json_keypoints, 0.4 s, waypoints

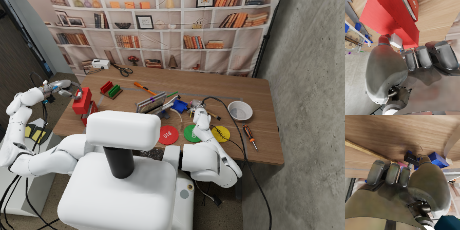R 595 -174 25, 14 25 -96, -90 44 -2, 18, tips -61 -152 229, -58 -179 229, -31 -148 132, -10 -150 128, 9 -157 121. L 472 492 226, 8 -42 -91, 98 18 0, 33, tips -60 149 218, -60 195 219, -28 156 122, -8 158 118, 12 163 109. Camera -287 -155 1106, 61 7 -79, 11 -99 0
{"right": {"points": [578.2, -203.7, 139.8, 611.9, -182.7, 25.0, 577.7, -165.8, 24.4], "thumb": [-60.6, -152.4, 228.6], "index": [-57.8, -179.1, 229.1], "middle": [-30.9, -147.9, 132.3], "ring": [-9.9, -149.6, 128.4], "little": [9.3, -156.7, 120.9]}, "left": {"points": [462.8, 542.5, 334.8, 498.2, 497.2, 226.2, 446.3, 487.5, 226.2], "thumb": [-59.7, 149.3, 217.8], "index": [-60.3, 195.1, 219.2], "middle": [-28.4, 155.9, 121.6], "ring": [-7.9, 158.4, 118.0], "little": [12.2, 163.0, 108.7]}}

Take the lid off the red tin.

{"right": {"points": [593.5, -165.8, 139.0, 619.0, -140.5, 24.1, 601.0, -131.7, 23.8], "thumb": [-60.7, -152.3, 228.7], "index": [-57.9, -179.2, 229.1]}, "left": {"points": [463.1, 542.1, 338.9, 483.0, 493.9, 230.4, 463.3, 490.3, 230.2], "thumb": [-59.8, 149.2, 217.8]}}
